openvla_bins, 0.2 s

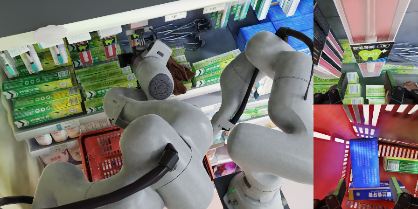R 69 242 1624, 10 62 78, -90 40 -20, 84. L -72 -184 1325, -24 -41 88, 96 -24 15, 74. Camera 1250, 0 -49 -87

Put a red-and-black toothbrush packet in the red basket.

133 114 109 129 117 127 244 126 123 132 128 128 128 216
